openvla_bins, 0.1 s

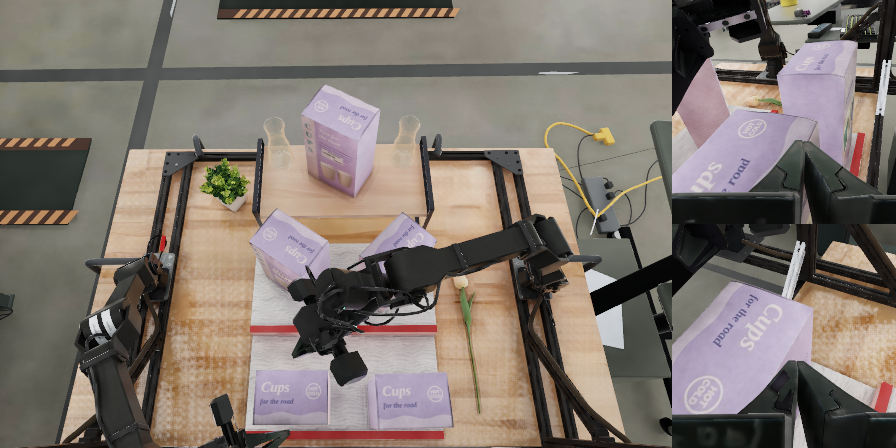R -63 218 728, -67 65 35, -48 -75 45, 0. L -85 335 681, 87 -26 41, 39 89 -26, 0. Camera 1023, -1 -42 -91

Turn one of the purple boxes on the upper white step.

128 125 128 128 128 129 0 128 125 127 127 128 129 0
